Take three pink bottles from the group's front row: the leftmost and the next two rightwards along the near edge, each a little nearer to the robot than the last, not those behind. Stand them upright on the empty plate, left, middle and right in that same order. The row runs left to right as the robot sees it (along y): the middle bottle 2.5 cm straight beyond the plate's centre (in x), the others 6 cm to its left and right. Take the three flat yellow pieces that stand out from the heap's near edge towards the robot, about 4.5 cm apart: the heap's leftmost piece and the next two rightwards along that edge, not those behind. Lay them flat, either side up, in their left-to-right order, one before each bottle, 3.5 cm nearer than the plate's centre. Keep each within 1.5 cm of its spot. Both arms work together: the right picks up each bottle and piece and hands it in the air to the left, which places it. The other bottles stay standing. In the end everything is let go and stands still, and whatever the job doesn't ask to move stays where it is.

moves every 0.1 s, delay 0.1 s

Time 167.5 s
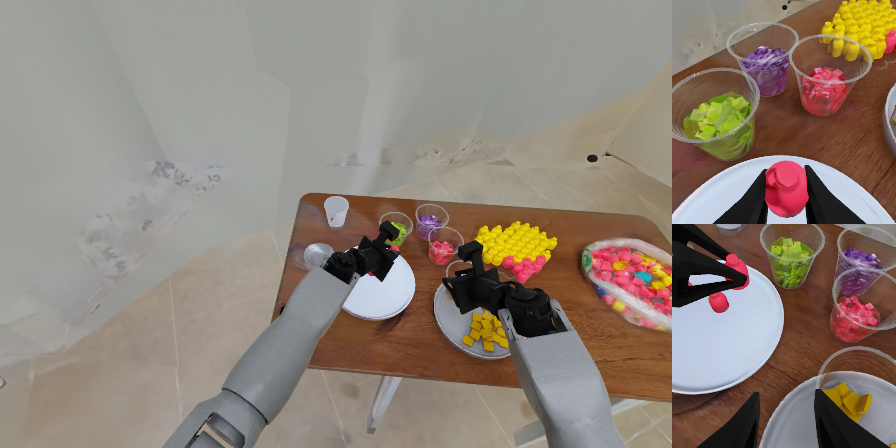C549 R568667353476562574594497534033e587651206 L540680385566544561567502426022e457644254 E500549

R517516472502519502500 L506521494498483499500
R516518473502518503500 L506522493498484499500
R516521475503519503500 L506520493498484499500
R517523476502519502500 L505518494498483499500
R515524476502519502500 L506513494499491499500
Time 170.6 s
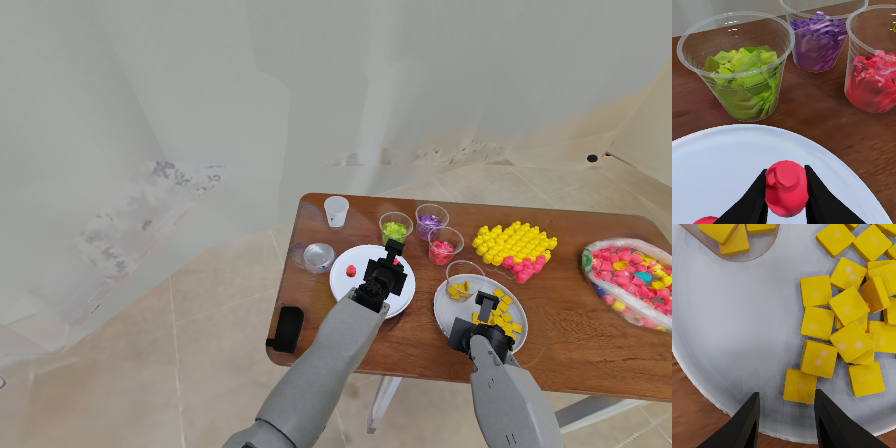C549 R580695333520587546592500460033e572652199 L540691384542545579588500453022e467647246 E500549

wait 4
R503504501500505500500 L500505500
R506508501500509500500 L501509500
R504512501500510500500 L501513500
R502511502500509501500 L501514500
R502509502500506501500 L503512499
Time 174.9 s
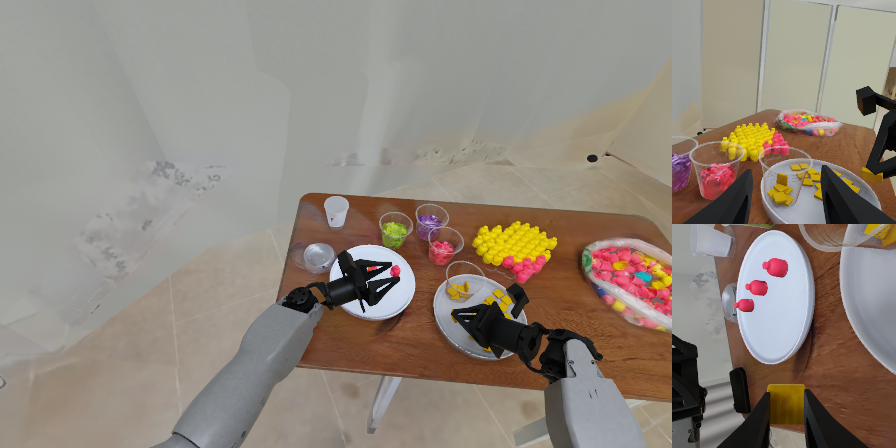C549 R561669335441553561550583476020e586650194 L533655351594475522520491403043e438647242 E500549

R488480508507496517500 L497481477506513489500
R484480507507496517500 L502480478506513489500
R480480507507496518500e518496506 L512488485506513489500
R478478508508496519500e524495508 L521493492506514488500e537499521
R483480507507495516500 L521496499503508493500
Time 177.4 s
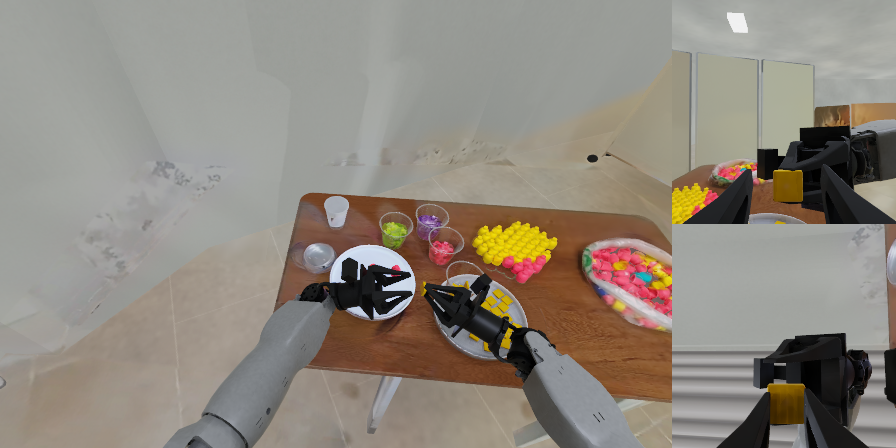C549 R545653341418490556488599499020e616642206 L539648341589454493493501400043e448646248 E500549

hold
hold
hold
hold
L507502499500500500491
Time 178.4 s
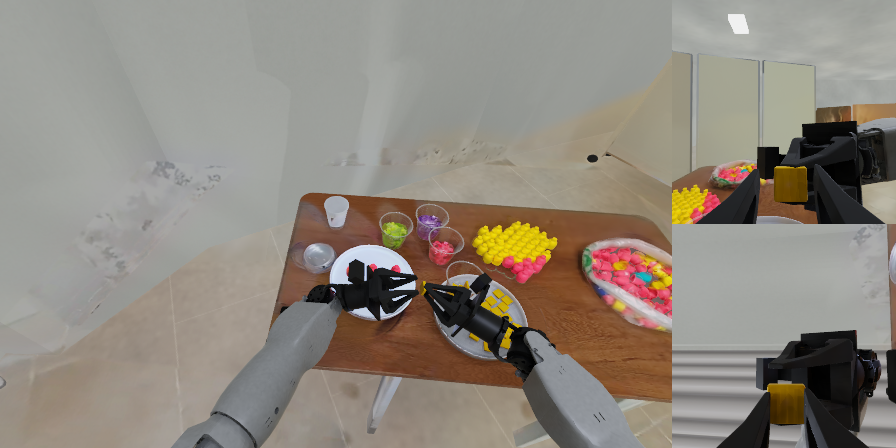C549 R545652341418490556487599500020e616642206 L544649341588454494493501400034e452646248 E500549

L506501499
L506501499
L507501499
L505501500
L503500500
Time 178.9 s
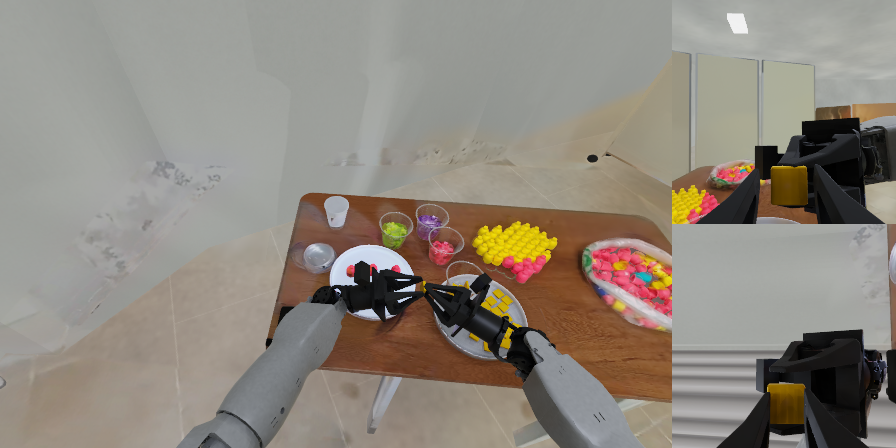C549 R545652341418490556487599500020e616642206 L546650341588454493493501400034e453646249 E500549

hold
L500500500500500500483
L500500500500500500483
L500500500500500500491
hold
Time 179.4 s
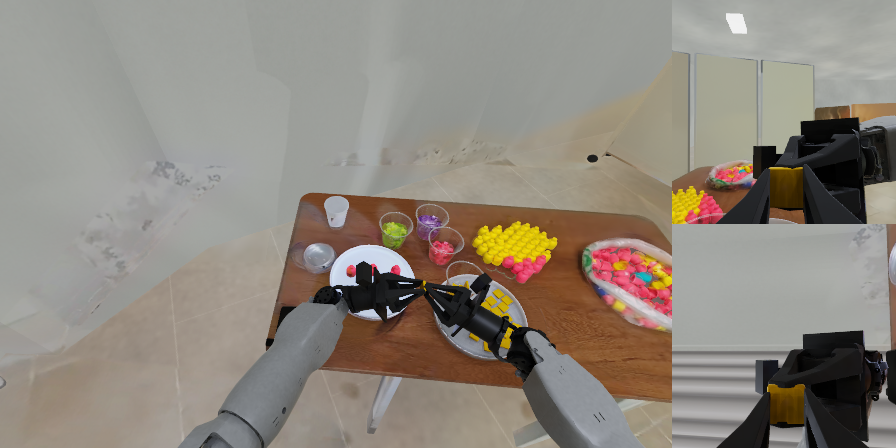C549 R545652342418490556488599500020e616642206 L546650341588454493493502400020e454646249 E500549

hold
hold
L500500501499500500507
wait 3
R500500500500500501514
R500500500500500500514
R500500500500500500510
L500499498
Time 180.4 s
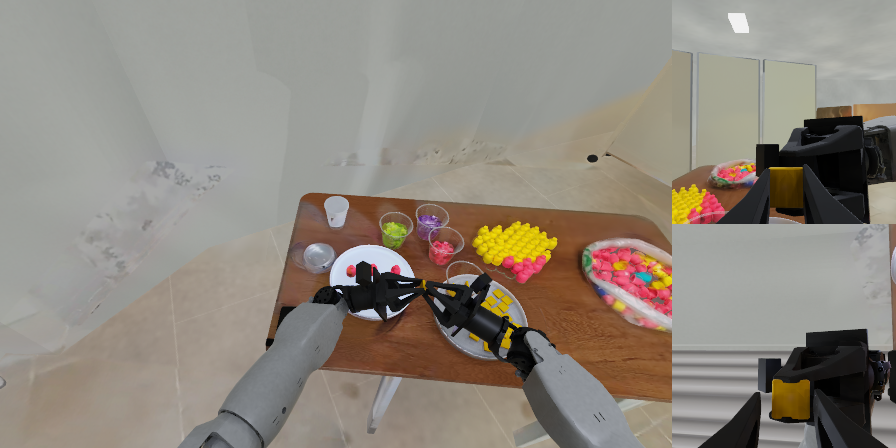C549 R545652341418489556487599500033e616642206 L546650342588454494494501400020e454646249 E500549

L500499498
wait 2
R503501500500500496500 L497499500
R506501500499500492500 L494499500
R513502499498501486500e533482502 L487500501499498505500
R519502498498501482500e542476502 L482500502498496509500
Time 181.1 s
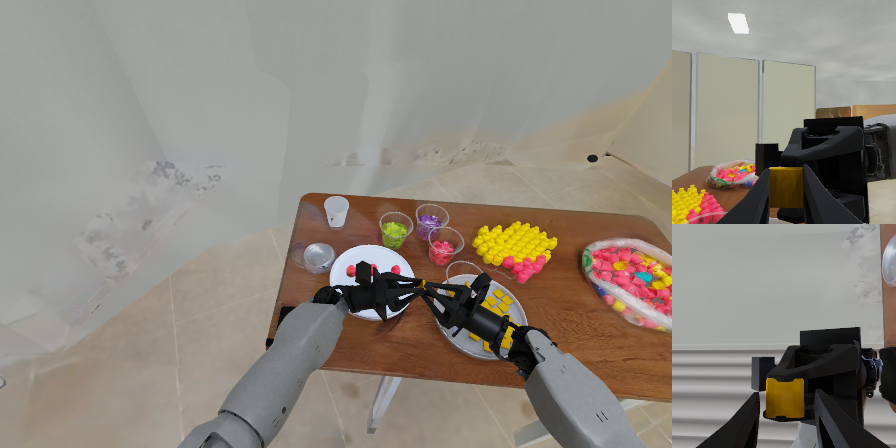C549 R546653341417497556495600498033e620640206 L546649341589455494494500400020e450646248 E500549

R528506498497501478500e544472501 L475505504496493514500
R530507496497501479500 L471510507495492516500
R528509495498501480500 L473514508495492517500
R525512493498501480500 L476516512495492518500
R524514493497501480500 L480517513495492517500
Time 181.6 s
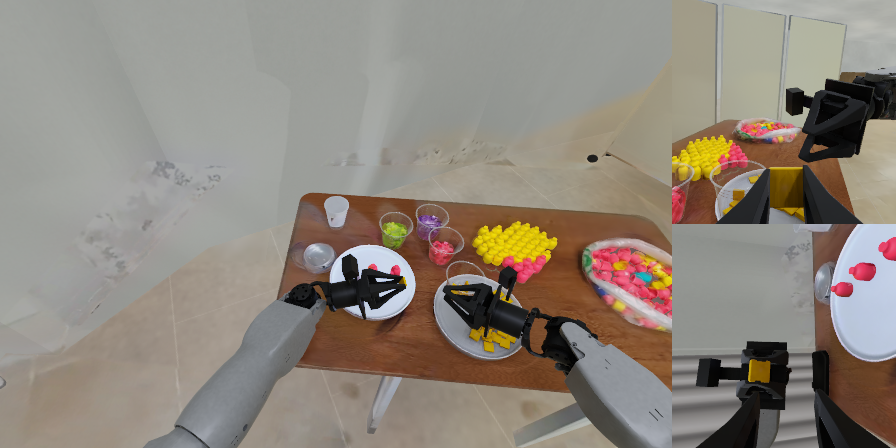C549 R559658340423529557531595494033e635630206 L535654346597480511509490401020e436645243 E500549

R524515493497501480500 L482517514495492517500
R524514493498501480500 L483519514494492517500
R525513494498501480500 L483518514495492517500
R524514494497501481500 L483517515495492517500
R523514494497501481500 L484517515495492517500
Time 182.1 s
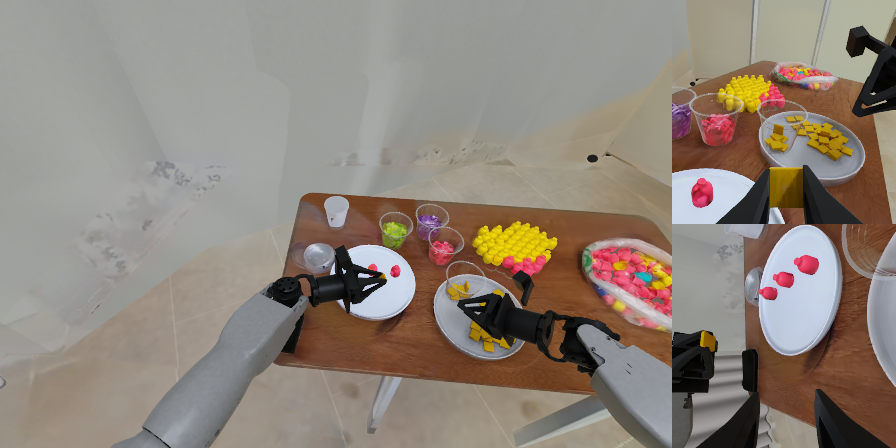C549 R572667336441559556564576488033e644621206 L525665355595514527530484406020e426643243 E500549

R523513494498501480500 L484516517495492517500
R523513493498501480500 L484515517495492517500
R522515492497501481500 L483514517496492517500
R522515493497501481500 L484514516496492517500
R522514494498501481500 L485517515495492517500e503498507
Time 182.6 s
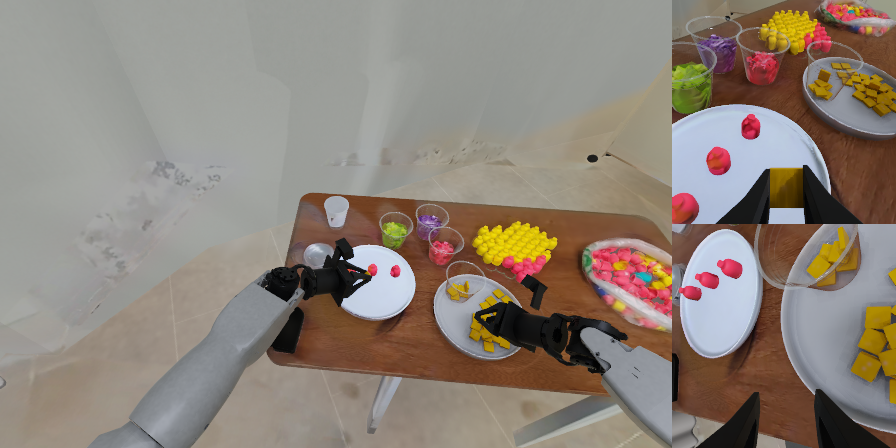C549 R583675333464576554584551484033e649617207 L518673362583541537546485413020e423641245 E500549

R522512495498501481500 L486518515495492517500e506499508
R521513497498501481500 L490521512495492517500
R519516498498501481500e495506505 L493520512495492516500
R514519499498501481500e489513506 L496522508495492516500
R508521499498501482500 L497524505495493516500
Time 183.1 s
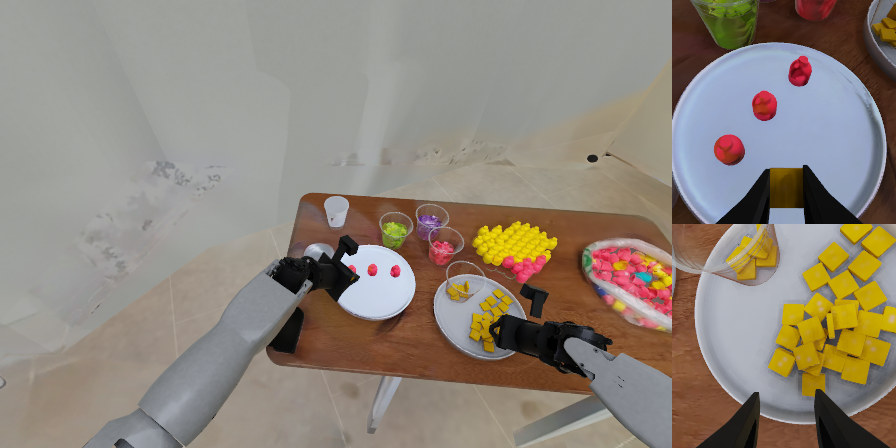C549 R594683331494586551597518481033e649617209 L511684367561568542562492422020e426640249 E500549

R501515499498500490500 L501515502497496510500
R500511502499501492500 L502511502497495510500
R504509504499501491500 L499513502496494512500
R504506505500501493500 L500509502497495510500
R498508502 L503504502500498503500
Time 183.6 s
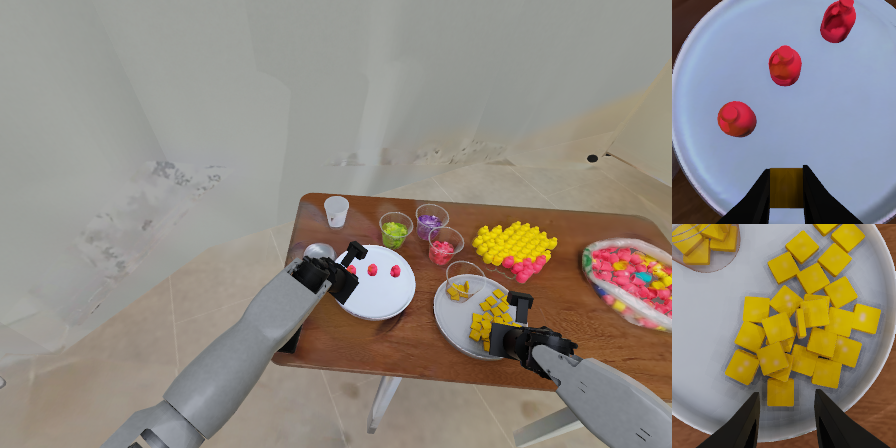C549 R594691330510586549598500480033e643623211 L511692367542581540570499429020e432641252 E500549

R500508501e491508497 L502504501e498497504
R502509500e490509495 L499506501e495496505
R499510498 L497505501
R499507498 L495501504
R501506500 L496499504
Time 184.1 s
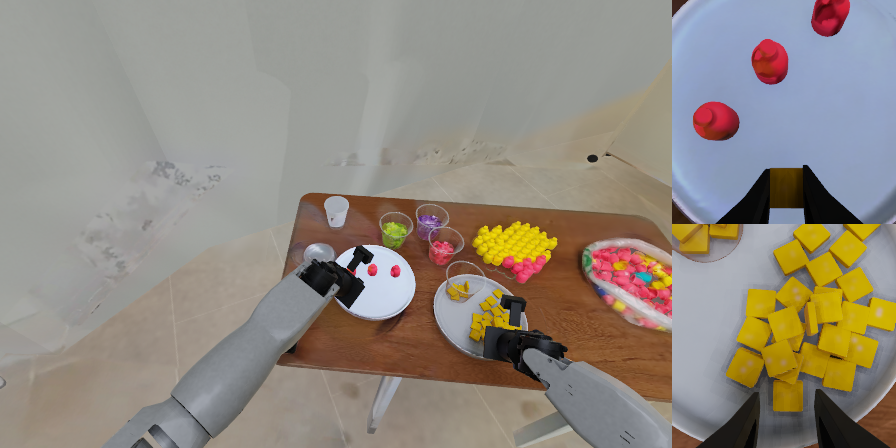C549 R594694330510587549598500480033e640626210 L513694366542581540570499428020e432641253 E500549

R501506501 L497499503
R502507501 L497499503
R500505500e493506497 L497500502e495496505
Re494505497 L498500502e495496505
L497498503
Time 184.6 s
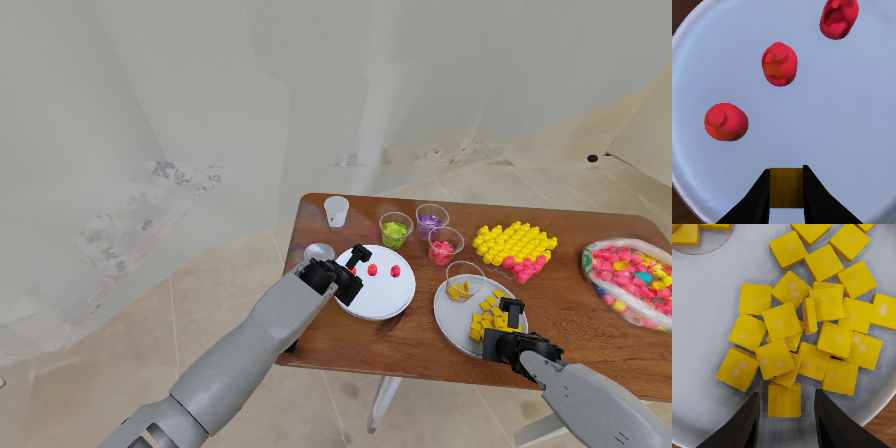C549 R594696330510586549598500480033e639627210 L511694367542581541570500429020e431640253 E500549

hold
L503501498
L502501498
hold
R502503500 L501504498
R502505501 L502508498
R503506501 L500512498
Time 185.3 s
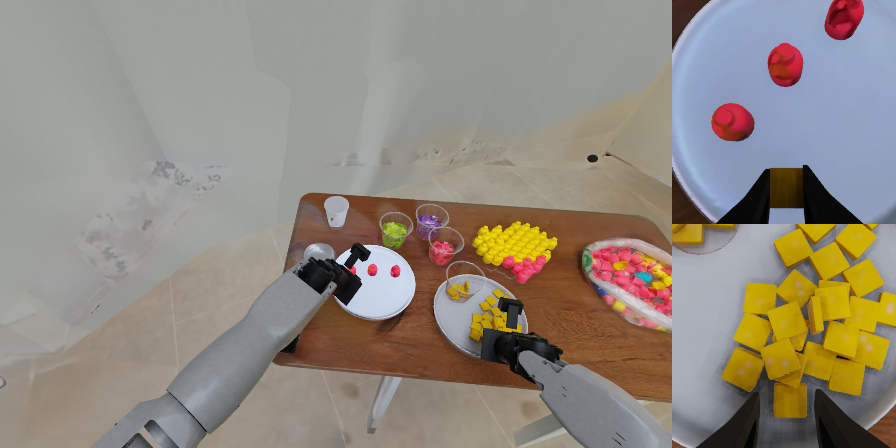C549 R594697330510587549598500480033e638628209 L511694368542581541570500429020e431640254 E500549

R503506502 L499513498
R501507502 L501512498e498498503
R500508502e491507498 L502512498e498497504
R500505502e490508497 L500508499
R497505500 L496503504
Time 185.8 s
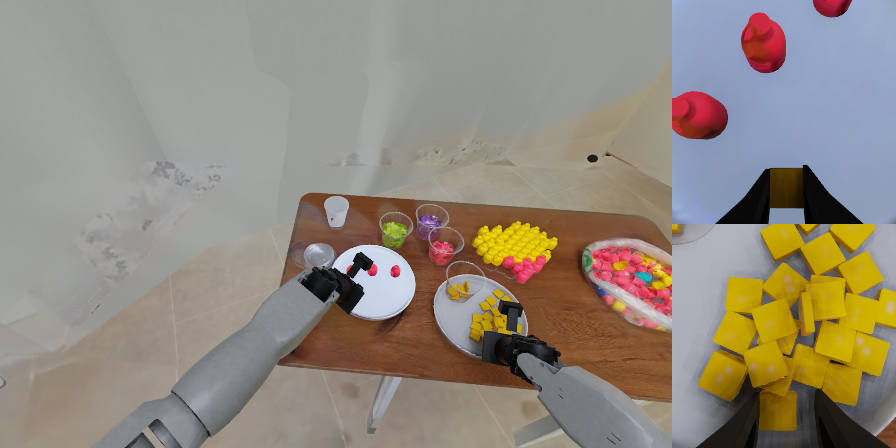C549 R595701331510586549598500480033e637628209 L513701365543581540569499428020e431640254 E500549

R498504499 L496502503
L497502502
R501501501500500500483 L497502501500500501520
R502500501500500500483 L497502501500500501520
R503500500499500499490 L496501502500500501513
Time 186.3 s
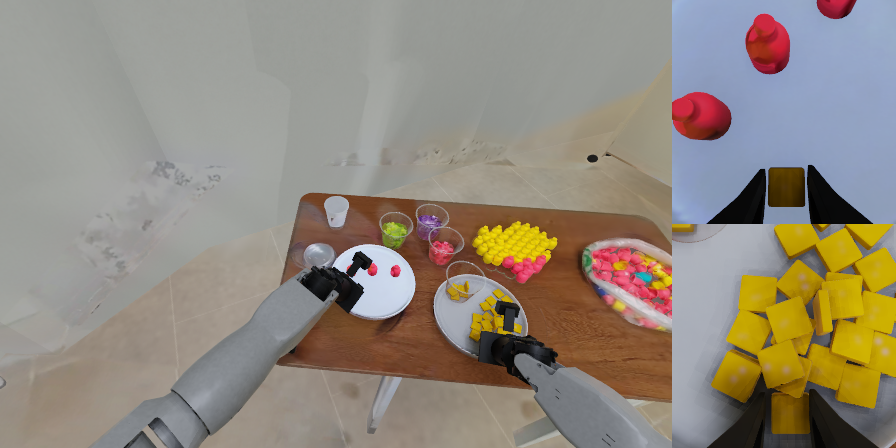C549 R593701331508587549598502481020e636630208 L513701366543581540569499428038e431640255 E500549

R503501500 L496501502
R502501500 L497501501
L498501500
R500500500500500500506
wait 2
R500497497 L498496499
R499495495 L498493499
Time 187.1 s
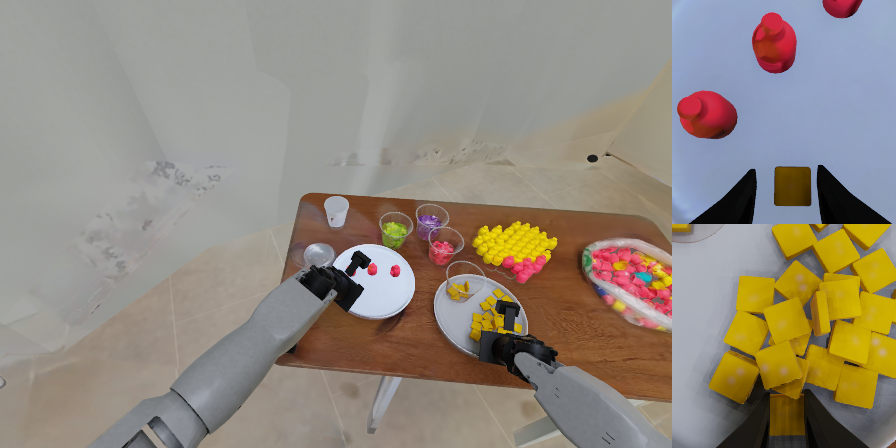C549 R594701331509587549598501481020e636630208 L512701367542581541570500428038e429639254 E500549

R498489494 L497487496501502496500
R497483496e499500492 L499481494502504491500
R495474498502499506500e504495489 L498475492504507486500
R493469498503499512500 L494473491505508484500e468491491
R490469495503498517500 L493472489505508483500e468490489
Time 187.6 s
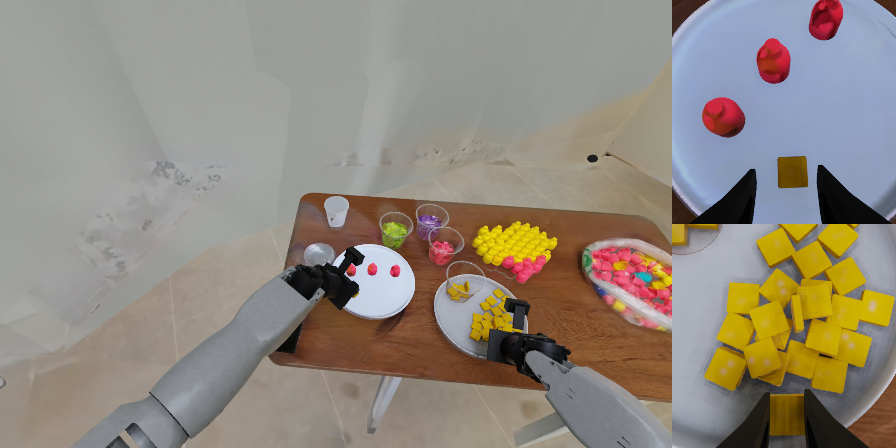C549 R595694329504587549598507480020e638628205 L510691365557571541563494423038e422637252 E500549

R494469495503498518500 L492472491505508484500
R491470498503498519500 L498473488505509484500
R484472499504498519500 L503473486505509483500
R478475501504498519500 L510473483505509482500
R474478502503498520500 L514474482505509482500
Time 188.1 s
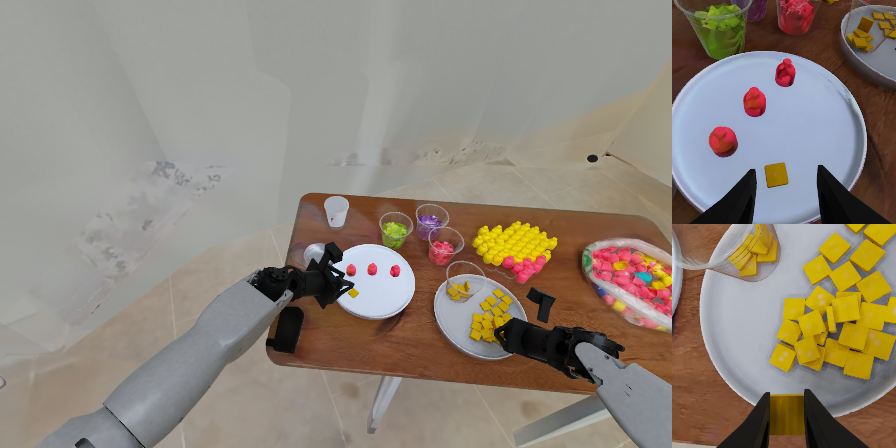C549 R591680329475581553591539483020e643622200 L509677361580546538549487414038e412635247 E500549

R472480505503498520500e499500499 L517476482505509482500
R471481507504498520500e497503501 L518477482505509483500
R473481509504499519500 L518476483505509483500
R474483510504499519500 L519476484505509482500
R472482510504499520500 L521477484505508482500e518511494
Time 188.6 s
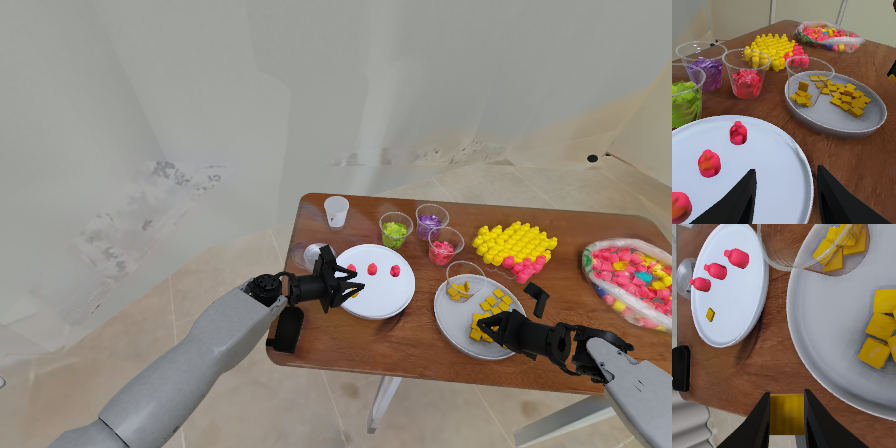C549 R577672332448565555572568487020e641624199 L516665354595517527530486406038e413636244 E500549

R472481510504499520500 L521477483505508482500e520512494
R472480510504499520500e491508506 L522477482505509481500
R472481510504498520500e492508508 L521477483505509482500
R473481509504498520500 L521477484505509482500
R475481510504499520500 L523477484505509482500
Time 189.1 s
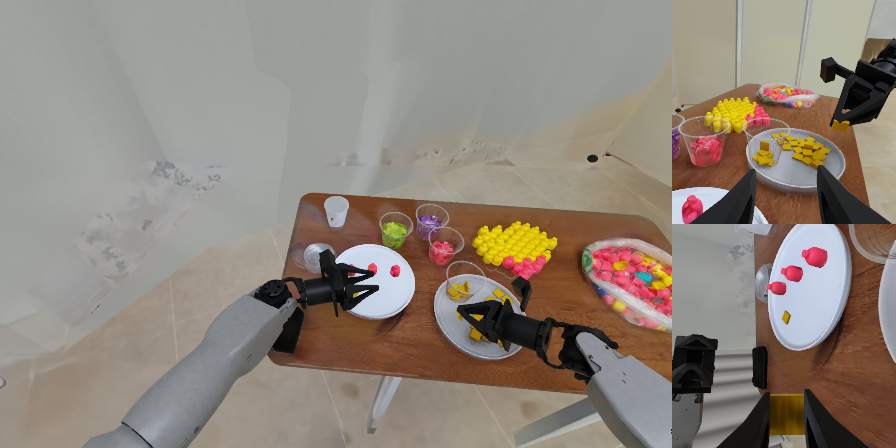C549 R565664336429541557545589492020e635629202 L524654346598486513511490401038e422641244 E500549

R471481509504499520500 L526481487505508482500
R470482508503498520500e486511510 L529483488506508482500
R473481508503499519500e490509512 L528488492506508483500
R480483508503499515500 L523491497505507485500
R485484509504500513500 L518494500503506488500
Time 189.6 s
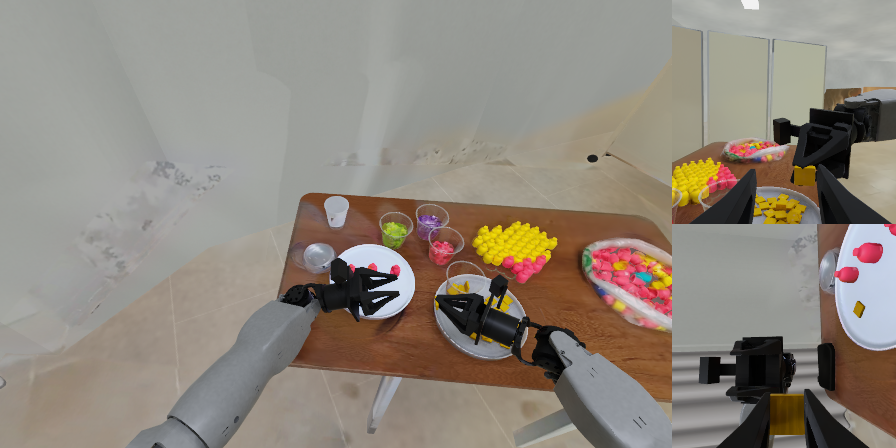C549 R552657340419513557513599496020e628635205 L535649341591458496495500400038e437644247 E500549

R485486507503499513500 L514495500502503493500
R486489503502499512500e496503508 L511496500501501497500
R488491502502499510500e501500508 L508496499
R492491503502499507500 L506496499
R497491504502500505500 L505497499
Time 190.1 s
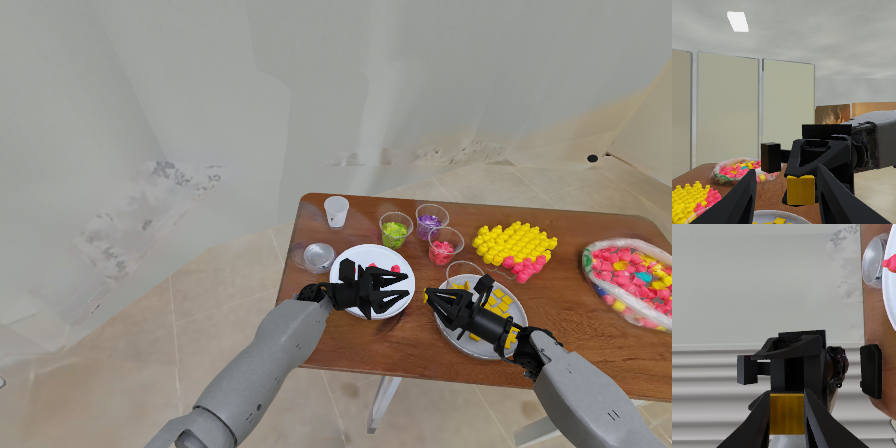C549 R547655341417499556497600497020e625637208 L538649342589455494493501400038e443645250 E500549

R494490503503500506500 L504497499
R491490501502499508500e500500506 L503496500
R491492502502499508500e502499507 L503496500
R495493502502500504500 L503497499
R500494502 L503497499
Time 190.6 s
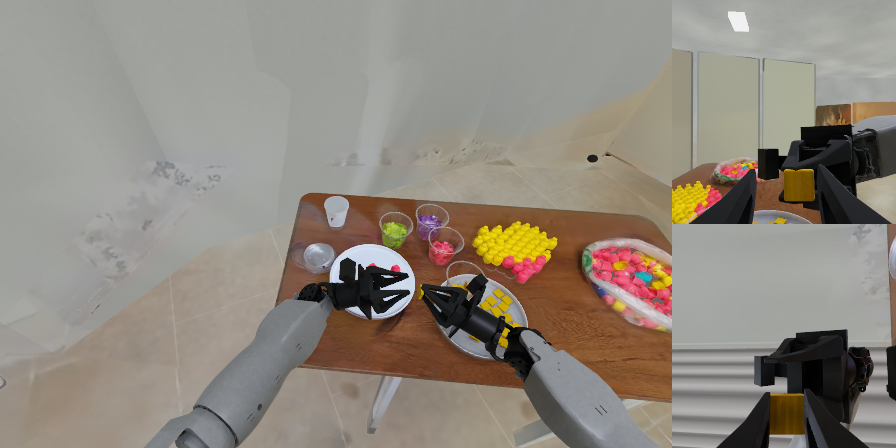C549 R544653342417489555486599499020e624638210 L538648342589454494494501400038e443645250 E500549

R500494501 L501498499
R499494500
R499494500
R499494500
R500496500
R500497500
R500498500
hold
